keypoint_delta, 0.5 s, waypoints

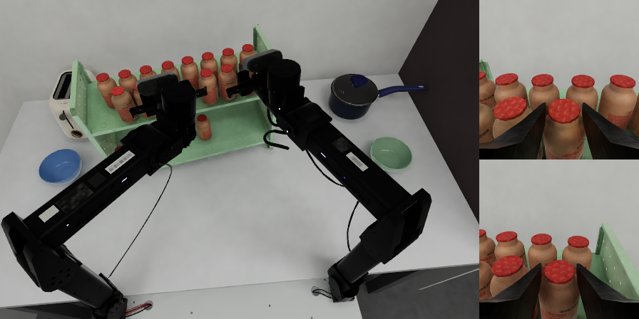R 11 481 587, -41 14 90, 91 0 41, 36. L -191 480 528, -36 13 92, 93 1 36, 36. Camera 843, -2 84 54, 100 2 0

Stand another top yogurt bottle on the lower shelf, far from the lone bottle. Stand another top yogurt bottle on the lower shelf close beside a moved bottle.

R520491445516500508494500495 L519491445490500495514501506
